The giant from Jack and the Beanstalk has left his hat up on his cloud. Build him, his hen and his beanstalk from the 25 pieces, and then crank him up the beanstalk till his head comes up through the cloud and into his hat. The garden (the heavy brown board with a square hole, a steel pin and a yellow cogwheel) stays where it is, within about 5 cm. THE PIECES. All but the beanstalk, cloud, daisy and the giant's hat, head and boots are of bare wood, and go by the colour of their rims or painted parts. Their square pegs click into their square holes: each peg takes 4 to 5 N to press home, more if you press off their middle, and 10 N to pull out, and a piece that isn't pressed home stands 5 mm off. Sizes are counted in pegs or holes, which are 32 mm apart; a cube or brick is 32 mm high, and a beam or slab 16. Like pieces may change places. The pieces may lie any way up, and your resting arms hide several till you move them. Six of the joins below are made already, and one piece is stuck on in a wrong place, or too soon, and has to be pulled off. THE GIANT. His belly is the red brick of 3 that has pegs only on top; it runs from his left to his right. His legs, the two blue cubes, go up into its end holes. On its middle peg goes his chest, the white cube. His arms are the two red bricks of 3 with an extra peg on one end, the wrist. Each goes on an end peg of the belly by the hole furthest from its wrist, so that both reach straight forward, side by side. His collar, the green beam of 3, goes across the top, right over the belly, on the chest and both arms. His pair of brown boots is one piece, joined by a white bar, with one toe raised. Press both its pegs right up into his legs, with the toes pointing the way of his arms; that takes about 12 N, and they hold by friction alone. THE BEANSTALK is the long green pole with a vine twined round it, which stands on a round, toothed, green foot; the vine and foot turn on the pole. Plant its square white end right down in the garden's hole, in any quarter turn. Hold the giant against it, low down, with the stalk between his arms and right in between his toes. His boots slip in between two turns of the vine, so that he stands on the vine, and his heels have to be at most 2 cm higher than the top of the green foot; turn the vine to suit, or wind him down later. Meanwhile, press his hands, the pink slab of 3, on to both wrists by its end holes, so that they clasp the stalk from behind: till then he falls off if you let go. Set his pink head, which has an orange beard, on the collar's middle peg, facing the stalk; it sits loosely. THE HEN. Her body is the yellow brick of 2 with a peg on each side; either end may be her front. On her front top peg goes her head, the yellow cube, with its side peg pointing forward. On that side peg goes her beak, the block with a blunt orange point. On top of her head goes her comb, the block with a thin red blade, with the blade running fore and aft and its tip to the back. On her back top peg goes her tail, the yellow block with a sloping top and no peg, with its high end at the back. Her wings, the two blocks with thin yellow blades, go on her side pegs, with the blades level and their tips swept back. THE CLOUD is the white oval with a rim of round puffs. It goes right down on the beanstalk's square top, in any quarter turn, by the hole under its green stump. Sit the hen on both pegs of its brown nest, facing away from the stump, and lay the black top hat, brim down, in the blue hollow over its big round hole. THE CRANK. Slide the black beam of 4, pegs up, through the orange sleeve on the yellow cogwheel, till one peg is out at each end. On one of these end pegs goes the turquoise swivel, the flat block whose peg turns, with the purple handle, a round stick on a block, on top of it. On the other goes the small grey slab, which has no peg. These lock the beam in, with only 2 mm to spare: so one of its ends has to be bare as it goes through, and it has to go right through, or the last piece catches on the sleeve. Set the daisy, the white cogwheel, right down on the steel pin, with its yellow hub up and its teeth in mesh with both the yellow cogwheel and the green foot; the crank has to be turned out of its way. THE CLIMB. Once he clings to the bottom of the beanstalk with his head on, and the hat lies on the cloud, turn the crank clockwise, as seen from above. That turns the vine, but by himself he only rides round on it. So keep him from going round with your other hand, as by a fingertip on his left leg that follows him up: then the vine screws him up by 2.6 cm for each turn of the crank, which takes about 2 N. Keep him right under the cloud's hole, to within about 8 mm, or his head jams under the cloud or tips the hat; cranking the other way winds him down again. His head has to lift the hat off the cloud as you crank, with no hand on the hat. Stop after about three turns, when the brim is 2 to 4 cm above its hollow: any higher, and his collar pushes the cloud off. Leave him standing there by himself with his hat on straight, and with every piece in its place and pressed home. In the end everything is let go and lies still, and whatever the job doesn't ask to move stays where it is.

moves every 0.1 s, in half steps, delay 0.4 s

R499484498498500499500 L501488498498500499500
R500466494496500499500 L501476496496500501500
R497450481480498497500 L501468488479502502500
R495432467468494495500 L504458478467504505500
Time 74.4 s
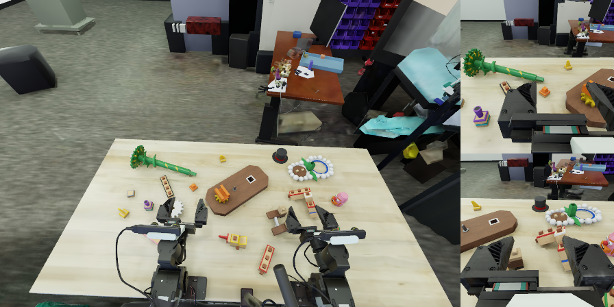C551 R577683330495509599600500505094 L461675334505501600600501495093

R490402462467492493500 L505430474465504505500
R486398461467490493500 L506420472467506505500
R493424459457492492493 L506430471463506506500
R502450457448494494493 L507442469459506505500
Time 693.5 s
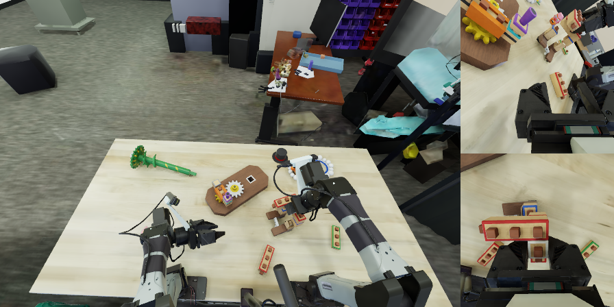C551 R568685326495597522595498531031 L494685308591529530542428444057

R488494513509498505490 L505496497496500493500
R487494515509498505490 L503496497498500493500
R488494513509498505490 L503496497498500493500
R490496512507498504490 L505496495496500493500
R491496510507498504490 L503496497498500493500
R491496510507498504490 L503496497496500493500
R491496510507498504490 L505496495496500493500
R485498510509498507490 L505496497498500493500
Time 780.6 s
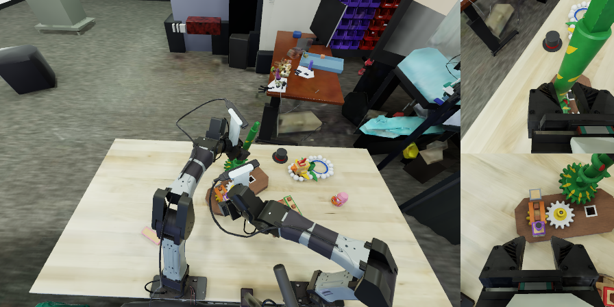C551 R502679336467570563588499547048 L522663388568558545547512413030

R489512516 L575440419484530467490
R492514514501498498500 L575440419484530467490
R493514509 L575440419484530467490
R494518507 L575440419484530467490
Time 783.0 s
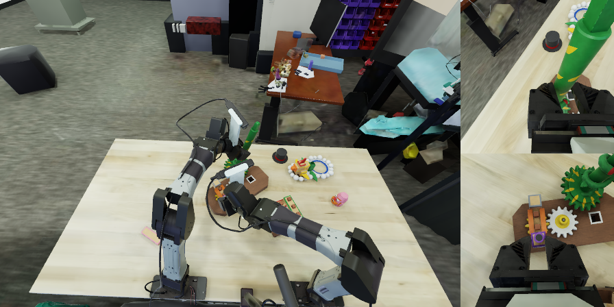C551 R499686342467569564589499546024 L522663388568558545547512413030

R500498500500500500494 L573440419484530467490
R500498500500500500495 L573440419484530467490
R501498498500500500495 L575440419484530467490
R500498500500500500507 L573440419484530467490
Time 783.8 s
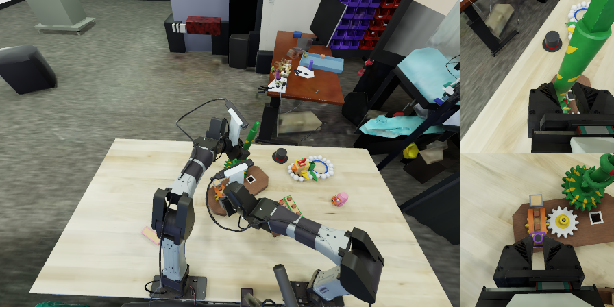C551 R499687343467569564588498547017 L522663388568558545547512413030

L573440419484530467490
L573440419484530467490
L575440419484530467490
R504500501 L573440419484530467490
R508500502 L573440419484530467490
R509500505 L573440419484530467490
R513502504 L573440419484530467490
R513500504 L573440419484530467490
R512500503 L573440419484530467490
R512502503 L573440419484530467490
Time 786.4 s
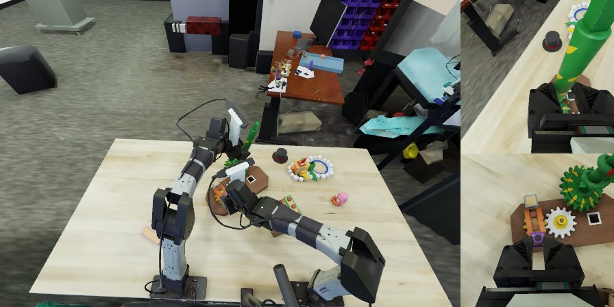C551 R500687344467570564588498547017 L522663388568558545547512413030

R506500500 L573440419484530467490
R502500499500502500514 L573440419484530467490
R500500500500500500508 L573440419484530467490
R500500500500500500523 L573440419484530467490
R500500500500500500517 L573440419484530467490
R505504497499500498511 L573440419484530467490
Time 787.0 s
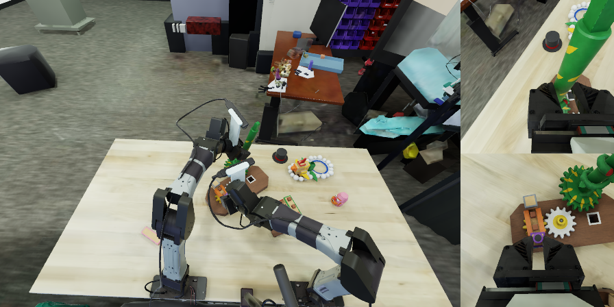C551 R501687344467570564588498547019 L522663388568558545547512413030

R510506494497502495500 L573440419484530467490
R517500484497502495500 L573440419484530467490
R523494475496502493500 L573440419484530467490
R523476469499502496500 L573440419484530467490
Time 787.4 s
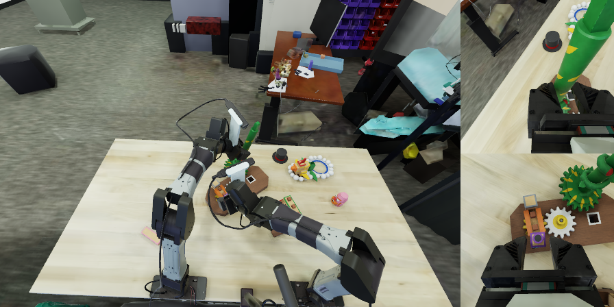C551 R501687344467570564588498547043 L522663388568558545547512413030

R524454465502502501500 L573440419484530467490
R517442469505502505500 L573440419484530467490
R511442474506502508500 L573440419484530467490
R509462484505502505500 L573440419484530467490
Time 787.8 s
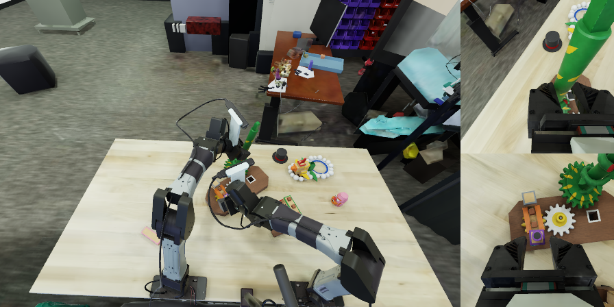C551 R502688343469572562588497547044 L522663388568558545547512413030

R508476488 L573440419484530467490
R507482491 L573440419484530467490
R507482491 L573440419484530467490
R507482491 L573440419484530467490
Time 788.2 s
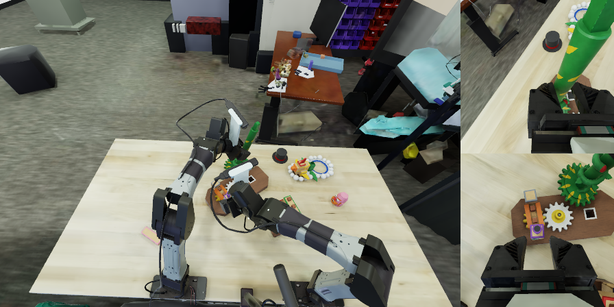C551 R503682339467571563588498548044 L522663388568558545547512413030

R506480493 L573440419484530467490
R506480493 L573440419484530467490
R506480493 L573440419484530467490
R506480493 L573440419484530467490
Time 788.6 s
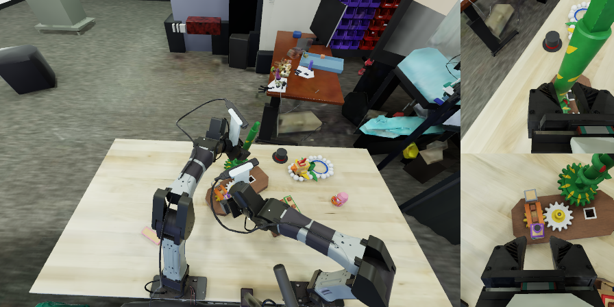C551 R504682339467571563587498548044 L522663388568558545547512413030

R506480493 L573440419484530467490
R506482493 L573440419484530467490
R505486497 L573440419484530467490
R504494499 L573440419484530467490
L573440419484530467490
L573440419484530467490
L573440419484530467490
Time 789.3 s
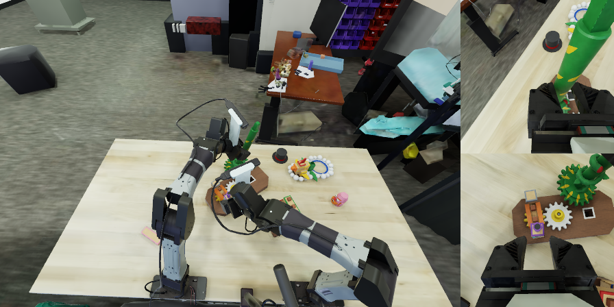C551 R504680338467570564588498548044 L522663388568558545547512413030

L573440419484530467490
L575444417486530467490
L576450415486532469490
L580450416488532468490
L581450417489534466490
L581454417488534468490
L581458417486534467490
L580462416484534468490
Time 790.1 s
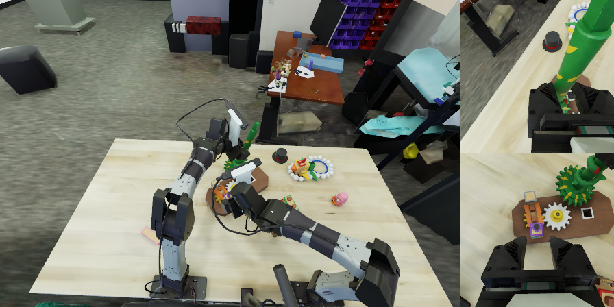C551 R504679338467569564588498547044 L522663388568557545547512413030

L578464416483534470490
L576466415481532470490
L576464415481532470490
L575464417481532470490
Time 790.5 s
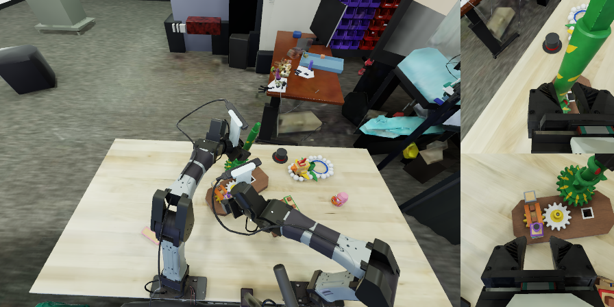C551 R504679338467569564588498547044 L523663388569556546547514413030

L575464417481534470490
L573464417481532470490
L573464417481532470490
L573464417481532472490
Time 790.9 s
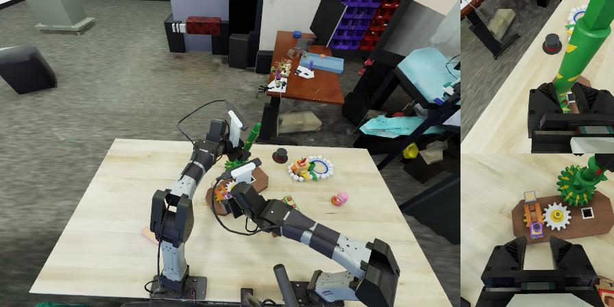C551 R504679338467569564588498547044 L523663387569555546547514413030

L573464417481534472490
L573464417481532472490
L573464417479532471490
L573462417479532471490
L575460419481532472490
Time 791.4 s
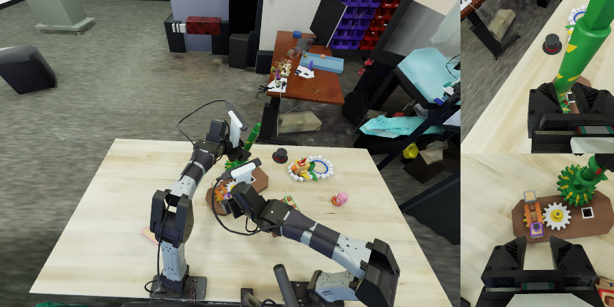C551 R504680338467570564588498547044 L523663387569555546547514413030

L575458419481532472490
L575458419481532472490
L575460419481532472490
L573464419481532472490
L573466419479532471490
L573466419479532471490
L573466419479532471490
L573466419479532471490
L573466419479532471490
L573466419479532471490
L573466419479532471490
L573466419481532472490
L573466419479532471490
L573464419479532471490
L573462419479532471490
L573460419481532472490
L573458419481532472490
L573458419481532472490
L572460421481532472490
L573464419481532472490
L573466419481532472490
L573466419481532472490
L573466419481532472490
L573466419481532472490
L573466419479532471490
L573466419481532472490
L573466419481532472490
L573466419481532472490
L573466419479532471490
L573464419479532471490
L573462419481532472490
L573460419481532472490
L572458421481532472490
L572460421481532472490
L572460421481532472490
L572464421481532472490
L573466419481532472490
L573466419481532472490
L573466419479532471490
L573466419479532471490
L573466419481532472490
L573466419481532472490
L573466419481532472490
L573466419479532471490
L573466419479532471490
L573464419481532472490
L573462419481532472490
L573460419481532472490
L572458421481532472490
L572460421481532472490
L572460421481532472490
L572464421481532472490
L573466419481532472490
L573466419481532472490
L573466419481532472490
L573466419479532471490
L573466419481532472490
L573466419481532472490
L573466419481532472490
L573466419479532471490
L573466419481532472490
L573464419481532472490
L573462419481532472490
L572460421481532472490
L572458421481532472490
L572460421481532472490
L572460421481532472490
L572464421481532472490
L573466419481532472490
L573466419481532472490
L573466419481532472490
L573466419481532472490
L573466419481532472490
L573466419481532472490
L573466419481532472490
L573466419481532472490
L573466419479532471490
L572468421479532471490
L572470421478532473490
L572474421478532473490
L574478423477532473490
L574482423477532473490
L573484425477532473490
L575488425474532474490
L574492427474532474490
L576496428474532474490
L576500430472532473490
L576502430472532473490
L576502430472532473490
L576502430472532473490
L576502430472532473490
L576502430472532473490
L576502430472532473490
L576502430472532473490
L576502430472530473490
L576502430472532473490
L576502430472532473490
L576502430472532473490
L576502430472532473490
L573504431475530477490
L571508433477530479490
L564510443486526484490
L557512452495522488490
L553512459500518492490
L546508463500516494490
L539496459500516494490
L533496455499516496490
L531500455501516496490
L530504452501516498490
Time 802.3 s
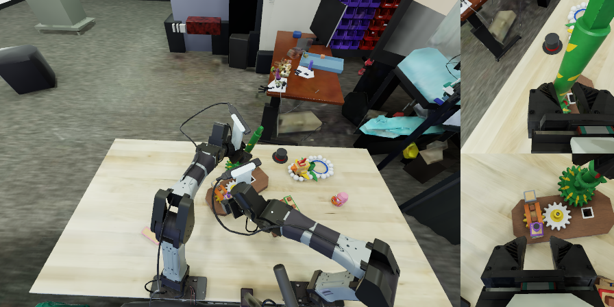C551 R504680338467570564588498547044 L525666387569555547545518413030

L530508452499516498490
L529508456497516497490
L528508458495516496490
L528508460493516496490
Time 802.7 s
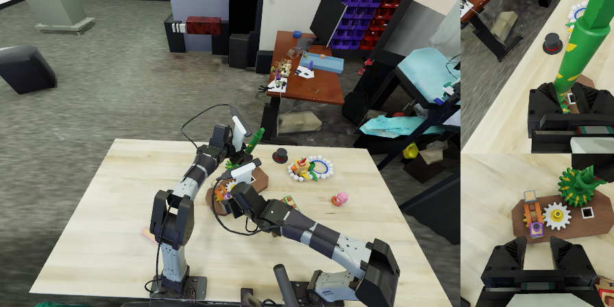C551 R504680338467570564588498547044 L525666386569554549545520413030

L528508460493516496490
L528510460493516496490
L528508460493516496490
L528508460493516496490
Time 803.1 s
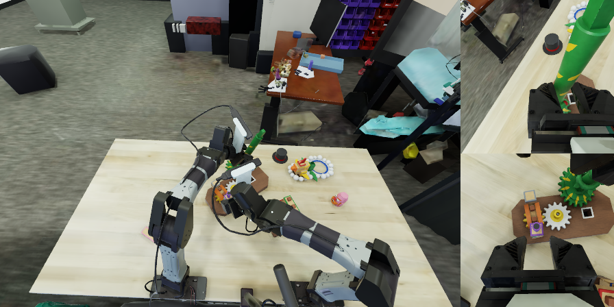C551 R504680338467570564588498547044 L526666386569553549545522413030

L528508460493516496490
L528508460493516496490
L528510460493516496490
L528508460493516496490
L527508462492516498490
L527508462492516498490
L527508462492516498490
L527508462493516496490
L527508462490516497490
L527510462490516497490
L527508462492516498490
L527508462493516496490
L527508462491516495490
L527508462490516497490
L527508462490516497490
L527508462491516495490
L527508462493516496490
L527508462493516496490
L527508462490516497490
L527508462490516497490
L528506460491516495490
L529506456490518497490
L531504450487520496490
L532504445485520496490
L533502441483522495490
L535498441483522495490
L535490441483522493490
L535488443483520493490
L535484448484518491490
L535484450484518489490
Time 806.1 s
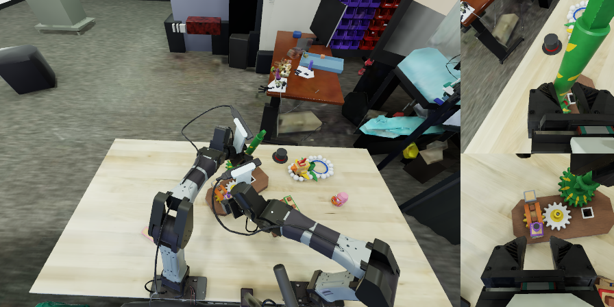C551 R504680338467570564588498547044 L526666385569554549543524413030

L534484451482516489490
L534484451483516487490
L534484451483516487490
L534484451483516487490
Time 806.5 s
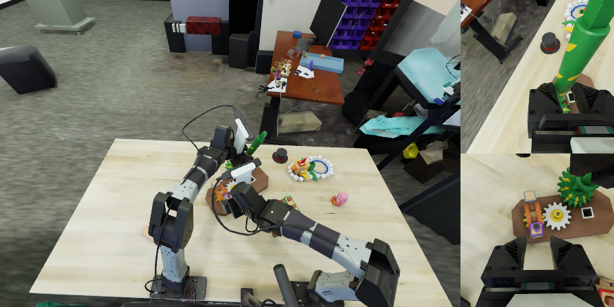C551 R504680338467570564588498547044 L526666384569555548541525412030

L534484451483516487490
L534484451483516487490
L534484451483516487490
L534484451483516487490
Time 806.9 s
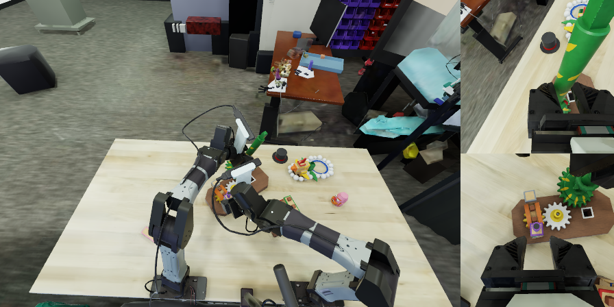C551 R504680338467570564588498547044 L526666384568555547541525412030

L534484453483516487490
L534484453483516487490
L533482457485514487490
L529480462487514488490
L519480470490510493490
L510478478490506497490
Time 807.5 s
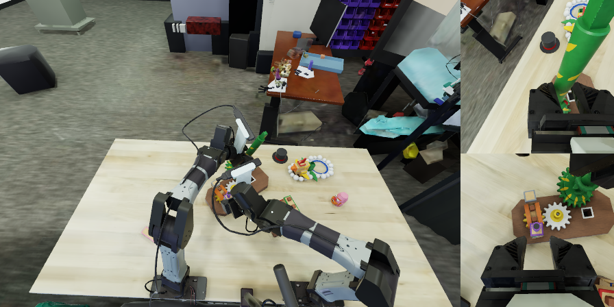C551 R504680338467570564588498547044 L526666384568556547540525412030

L509470482493506496490
L510464486495506495490
L517452482494512484490
L523440477492518477490
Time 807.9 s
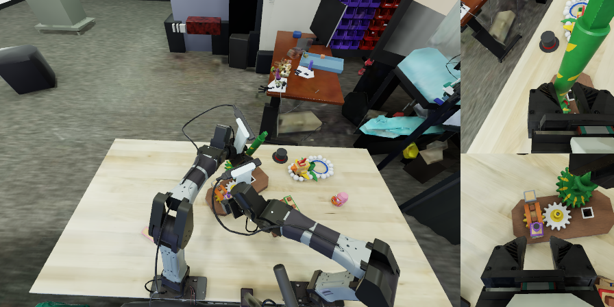C551 R504680338467570564588498547044 L526666383568557547540525412030

L521424477487522465490
L518408474484526454490
L509398484485524448490
L493388509497516451490
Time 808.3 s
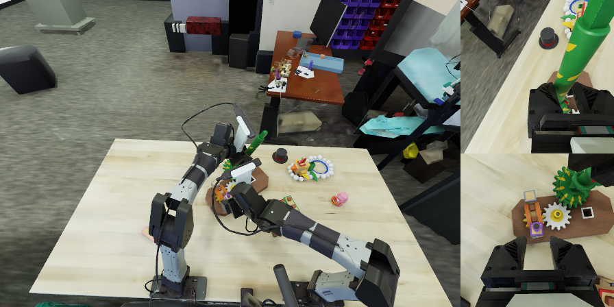C551 R504680338467570564588498547044 L525664383566560546541523412030

L480380540513506460490
L472380555524498467490
L493396542529500477490
L514410523532502482490
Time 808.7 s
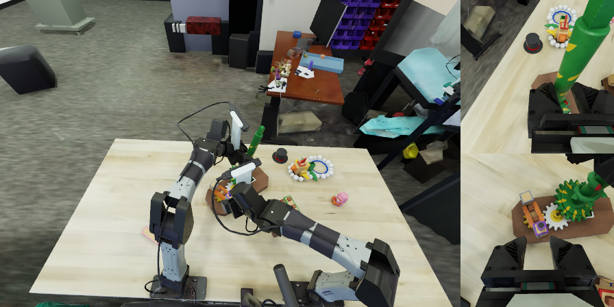C551 R504680338467570564588498547044 L526661378576556532538501407030

L533420509533506484490
L541424503535506485490
L534424503537506487490
L526420503539506488490
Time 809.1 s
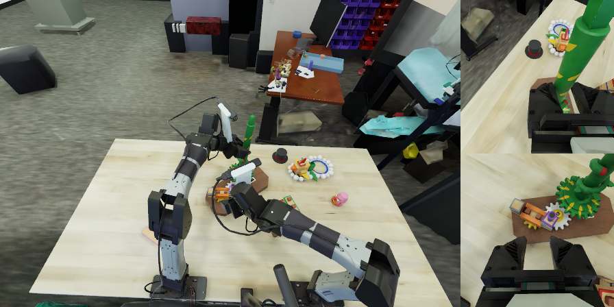C551 R504680338467570564588498547044 L522655382580551533543491410030

L515406506543504489490
L512402508545504488490
L510400507545504488490
L511394505545504488490
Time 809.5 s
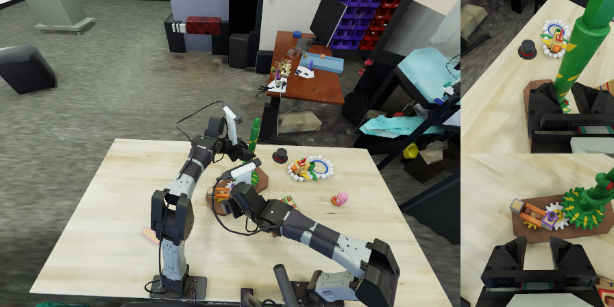C551 R504680338467570564588498547044 L528658379581551529541486410030

L511392505546506486490
L511392505546506486490
L509394507544506485490
L506394508544506485490
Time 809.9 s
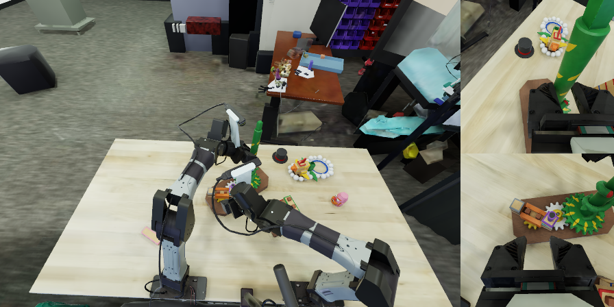C551 R504680338467570564588498547044 L530660377581552528541485410030

L503394511544504485490
L501394513546504486490
L501394513546504486490
L502392515546504486490
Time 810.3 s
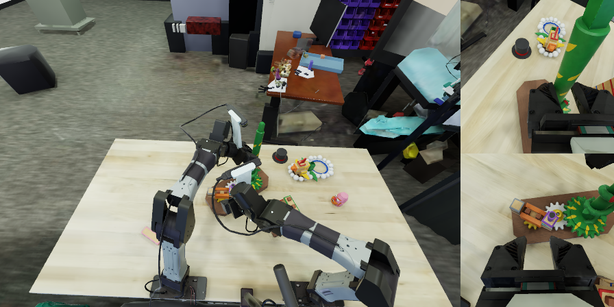C551 R504680338467570564588498547044 L532660376581552527540484410030

L502392515546504486490
L502392515546504486490
L500392516546504486490
L500392516545504488490
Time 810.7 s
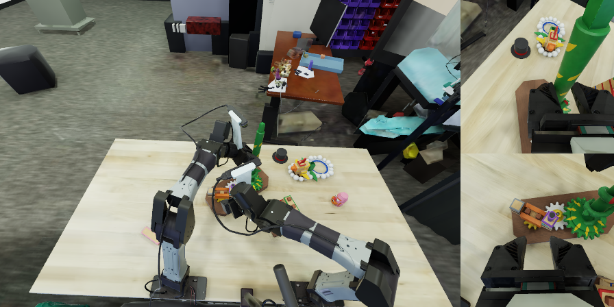C551 R504680338467570564588498547044 L532660375581552527540484410030

L500392516545504488490
L500392516545504488490
L500392515546504486490
L500392515546504486490
L500396515543504487490
L501408517541504489490
L501422517536504489490
L501424517536504489490
L501424517536504489490
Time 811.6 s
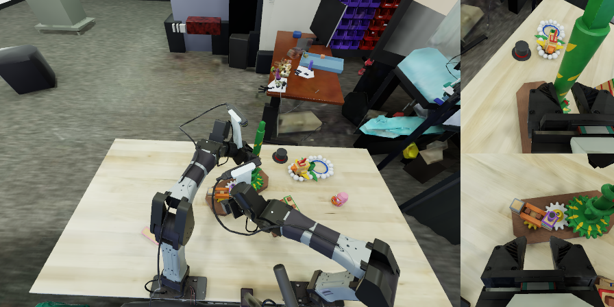C551 R504680338467570564588498547044 L532657375582550529541486410030

L501424517536504489490
L501424519536504489490
L501424517536504489490
L501428517534504491490
L502432515532504490490
L502436515529504492490
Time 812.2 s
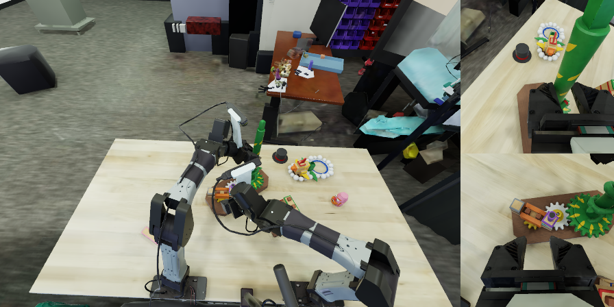C551 R504680338467570564588498547044 L532656375582549530540487409030

L502436515529504492490
L502436515529504492490
L502436515529504492490
L503418519541508487490
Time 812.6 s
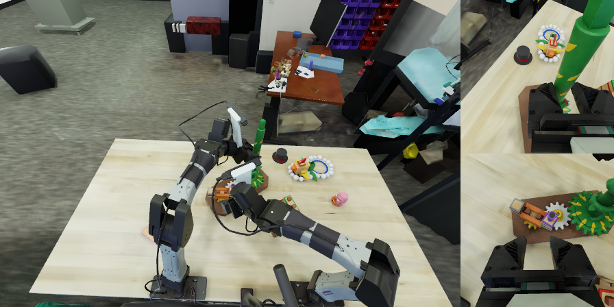C551 R504680338467570564588498547044 L532655375582548530540489409030

L504400522550512483490
L506410516547518482490
L506430510540522482490
L503452511533518486490
L500468515528514489490
L501474517523510492490
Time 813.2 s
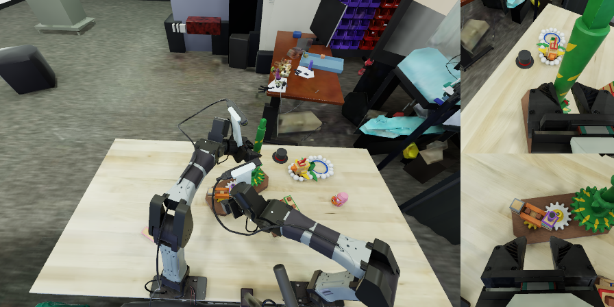C551 R504680338467570564588498547044 L532652376584545531538494408030

L501484517519508493490
L500494516516506494490
L500498515514506494490
L500502515512504493490
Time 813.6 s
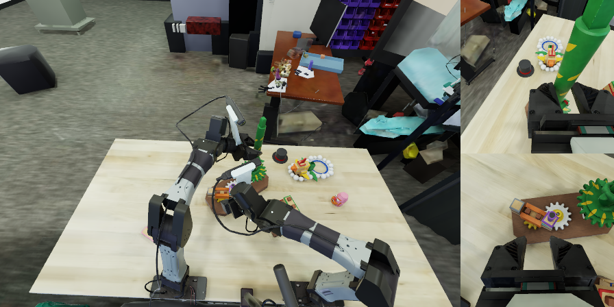C551 R504680338467570564588498547044 L533649376587540529532500405030

L500504515512504495490
L500500516512504495490
L500494516512504495490
L500494516512504495490
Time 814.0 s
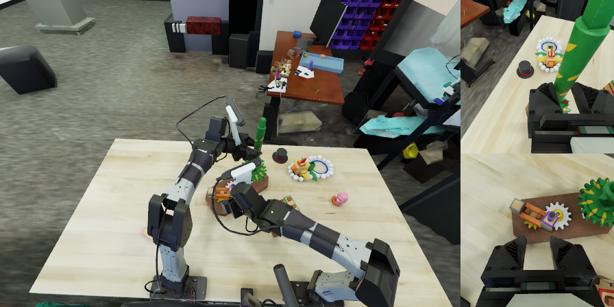C551 R504680338467570564588498547044 L533649376587539529531501405030

L500494516512504495490
L500492516512504495490
L500492516512504495490
L500492516512504495490
L500492516512504495490
L500492516512504495490
L500494516512502495490
L502496515509502496490
L506502510505502497490
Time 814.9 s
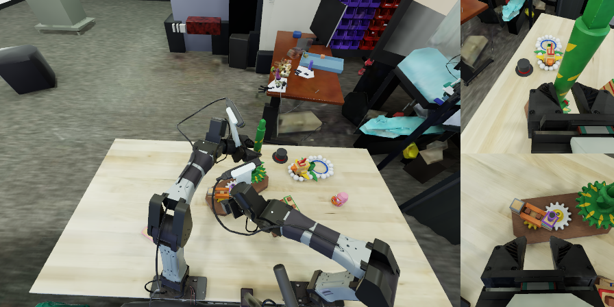C551 R504680338467570564588498547044 L533651376587540528531500405030

L505508505
L505508505
L504510507
L504510507
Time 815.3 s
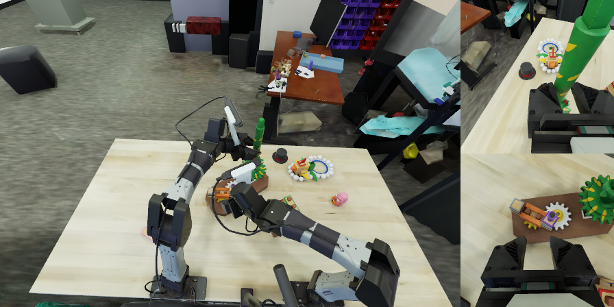C551 R504680338467570564588498547044 L532649377588537529530503405030

L504510507
L504510507
L504510507
L502510507
L503508505
L501504502
hold
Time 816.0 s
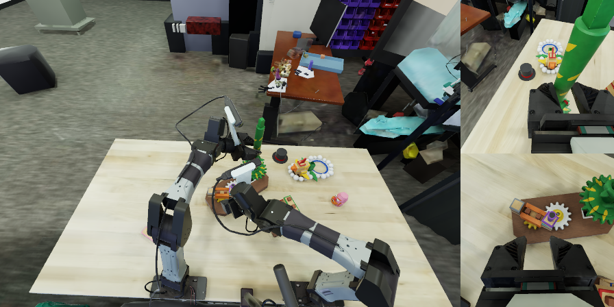C551 R504680338467570564588498547044 L532649377589536529529504405030

hold
R500502506506508502500
R503504513513514504500
R509506527526530509500
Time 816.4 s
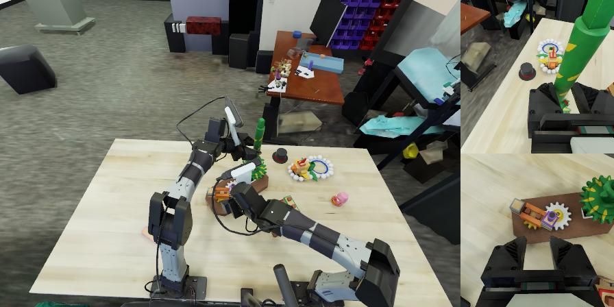C551 R504680338467570564588498547044 L533650378589536529529503404030

R518506538537544517500
R522494541538546519500
R520478541537544523500
R513468537530532521500
R509474527521522514500
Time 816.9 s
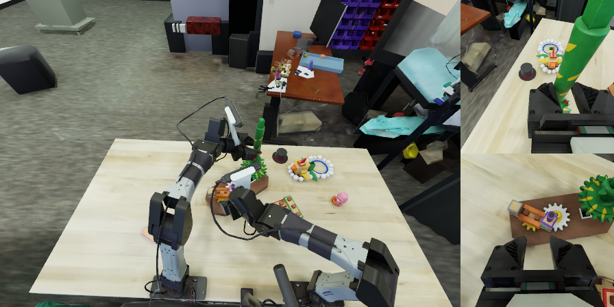C551 R505682338471566570591496542044 L533650378589536529529504404030

R507484519512514510500
R506494510507510504500
R507500506503506503500
R505504504
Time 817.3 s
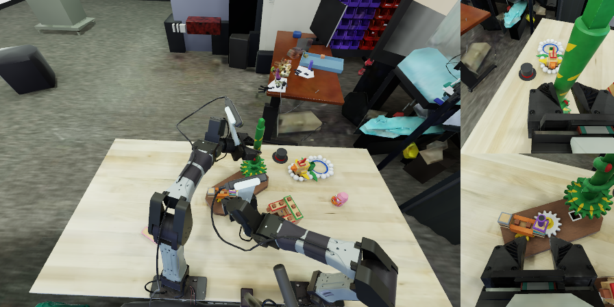C551 R507682342479553582596497527044 L533650378589536529529504404030

R505506504
R505506504
R505506504
R506506502
